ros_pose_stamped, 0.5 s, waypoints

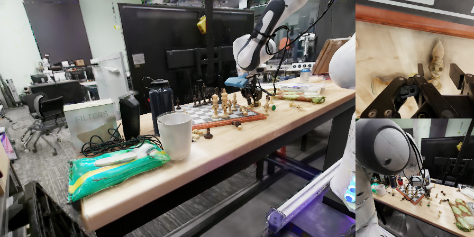R 487 -215 21, -5 -25 -97, 98 -20 0, 45. Camera -70 582 273, 82 -48 -31, -53 -84 -9
pose: {position: {x: 0.4874, y: -0.2154, z: 0.0207}, orientation: {x: 0.768, y: 0.627, z: -0.099, w: 0.081}}
gripper: {position: 0.0454}

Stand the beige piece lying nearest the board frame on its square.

pose: {position: {x: 0.4878, y: -0.2159, z: 0.0177}, orientation: {x: 0.769, y: 0.626, z: -0.099, w: 0.082}}
gripper: {position: 0.0455}
